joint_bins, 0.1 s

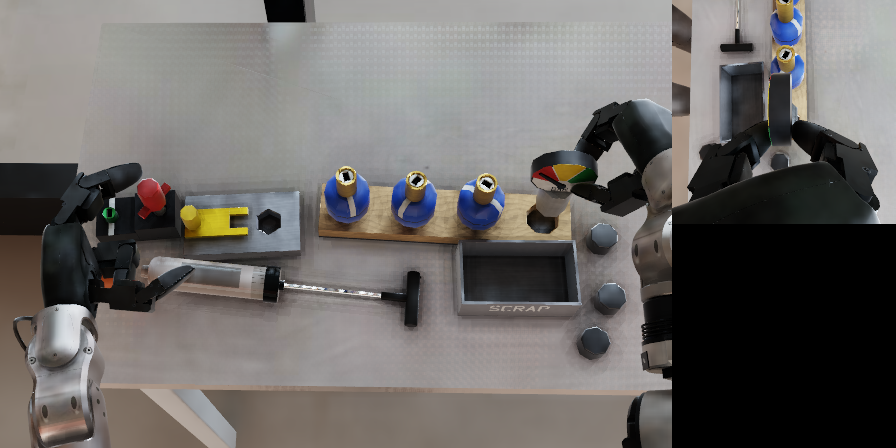R joints -34 -35 5 23 -33 21 34, 368 -214 121, -3 53 -85, 100 -6 -8, 14, tips -11 72 127, -11 95 124, -47 42 59. L joints 1 16 15 -9 -14 21 -5, 313 187 156, 50 -86 -2, 86 50 0, 96, tips 17 29 123, 16 142 132, 45 42 56. Camera 8 -4 865, 39 4 -92, 2 -100 -3

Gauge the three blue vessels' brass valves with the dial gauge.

129 129 128 132 128 125 125 0 128 128 128 128 128 128 128 128 128 128 128 128 128 128 128 128 255 128 128 128 128 128 128 128 128 128
